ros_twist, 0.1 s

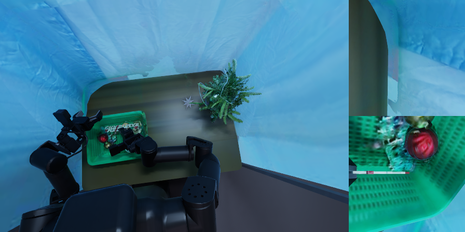R 326 124 77, 52 60 -61, 78 -3 62, 3. L 438 222 201, 78 -24 -57, -17 -97 18, 107. Camera 207 -183 971, 17 -3 -98, -15 -99 0

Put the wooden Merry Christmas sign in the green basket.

right_twist: {linear: {x: 0.001, y: -0.001, z: -0.034}, angular: {x: 0.00, y: 0.00, z: 0.00}}
right_gripper: {position: 0.000}
left_twist: {linear: {x: 0.000, y: 0.000, z: 0.000}, angular: {x: 0.00, y: 0.00, z: 0.00}}
left_gripper: {position: 0.107}
